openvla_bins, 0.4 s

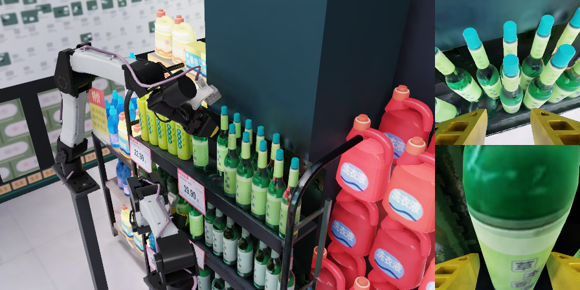R -139 255 1550, 68 -10 72, 70 35 -62, 56. L -18 -51 1125, 72 32 62, 44 47 -76, 35. Camera 796, -1 -85 -52

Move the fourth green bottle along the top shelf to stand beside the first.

122 131 123 128 128 128 150 153 139 150 123 123 134 94
